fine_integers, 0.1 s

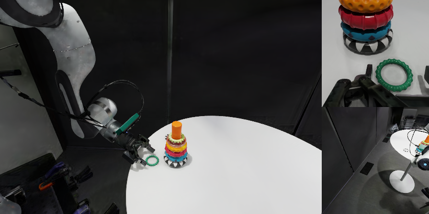R 498 -89 23, 36 -80 -48, -91 -42 2, 79. Camera 186 -484 542, 61 63 -47, 72 -70 -1
49756,-8860,2343,19520,-12274,11334,7924

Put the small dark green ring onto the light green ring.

50327,-9601,1255,19663,-12531,11343,7938
